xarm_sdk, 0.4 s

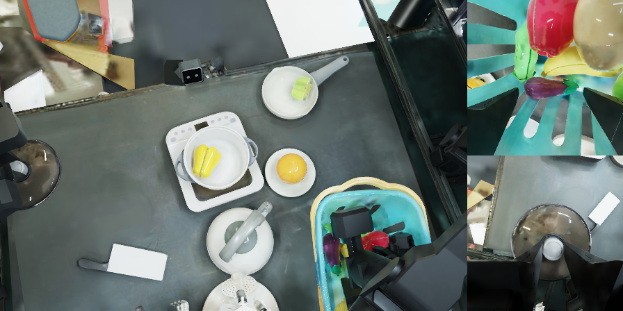R -139 -299 188, -4 22 -98, 97 22 1, 23. L 120 176 49, -32 -8 -94, 95 -6 -32, 85. Camera 119 -29 781, -30 9 -95, 27 96 1
right.set_servo_cartesian([-138.7, -299.1, 188.3, 179.3, -12.6, 103.1])
right.set_gripper_position(229)
left.set_servo_cartesian([120.3, 175.9, 48.7, -161.4, 5.5, 88.4])
left.set_gripper_position(840)

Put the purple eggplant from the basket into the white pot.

right.set_servo_cartesian([-138.6, -299.2, 188.4, 179.3, -12.6, 103.1])
right.set_gripper_position(166)
left.set_servo_cartesian([118.5, 175.7, 41.7, -161.4, 5.5, 88.5])
left.set_gripper_position(838)
